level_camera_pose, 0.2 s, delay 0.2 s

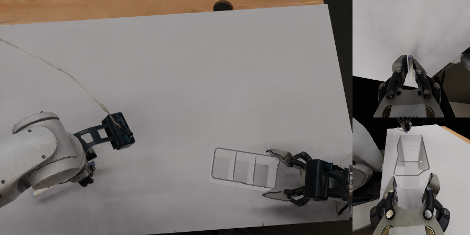R 186 870 105, -96 24 15, 16 0 99, 66. L -185 880 125, 6 100 4, 46 1 -89, 12. Camera 921, 0 97 25, 100 0 0
R547717276404524515516500599066 L454720281506600504546501411012

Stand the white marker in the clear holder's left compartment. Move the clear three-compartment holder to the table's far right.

R548712280404524515516500599045 L468698289531592524548506412000
